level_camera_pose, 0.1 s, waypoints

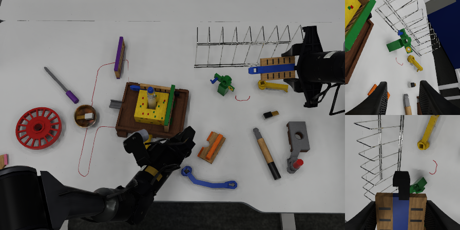R 261 633 406, -25 82 52, 7 55 -83, 49. L 24 729 281, 51 34 79, 54 -84 1, 33. Camera 853, -1 91 42, 100 1 0
R565658352475582552507555417049 L506682320551534579554416501033

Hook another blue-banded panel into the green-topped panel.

R551663350462582542495544410007 L506682320552534578555416500033
